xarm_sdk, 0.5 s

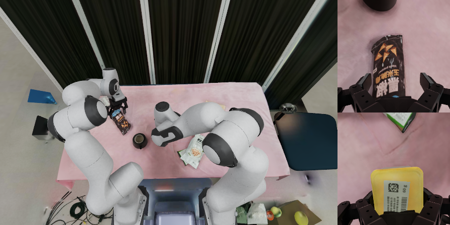R 351 76 82, -3 2 -100, -91 42 3, 64. L 496 385 78, -42 -2 -91, -61 75 26, 85. Camera -148 16 1190, 52 2 -85, 3 -100 -1
right.set_servo_cartesian([351.4, 75.9, 81.6, 178.1, 0.2, -114.9])
right.set_gripper_position(639)
left.set_servo_cartesian([495.8, 384.9, 77.9, 164.0, -19.1, -135.7])
left.set_gripper_position(848)

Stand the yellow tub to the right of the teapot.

right.set_servo_cartesian([359.8, 75.7, 46.3, 180.1, 0.1, -115.2])
right.set_gripper_position(504)
left.set_servo_cartesian([495.9, 384.8, 77.9, 163.9, -19.2, -135.6])
